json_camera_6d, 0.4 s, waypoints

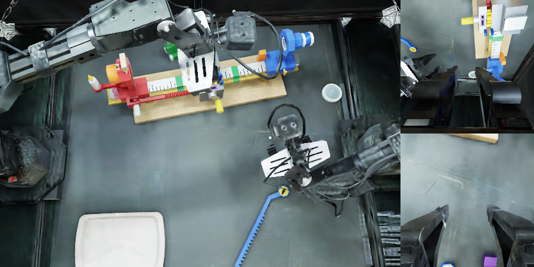R 214 27 828, -1 -37 93, 94 -32 -12, 49. L 25 -124 666, 39 21 90, -9 -96 26, 20. Camera 885, 0 -27 -96
{"right": {"position": [0.214, 0.027, 0.828], "rotation": [-0.338, -0.873, -0.352, 0.941, -0.318, -0.115], "gripper": 0.049}, "left": {"position": [0.025, -0.124, 0.666], "rotation": [-0.917, 0.181, 0.355, -0.088, -0.961, 0.262], "gripper": 0.020}}

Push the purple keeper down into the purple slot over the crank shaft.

{"right": {"position": [0.288, 0.100, 0.829], "rotation": [-0.153, -0.986, 0.067, 0.988, -0.153, 0.014], "gripper": 0.050}, "left": {"position": [0.025, -0.124, 0.666], "rotation": [-0.918, 0.180, 0.353, -0.088, -0.961, 0.262], "gripper": 0.020}}
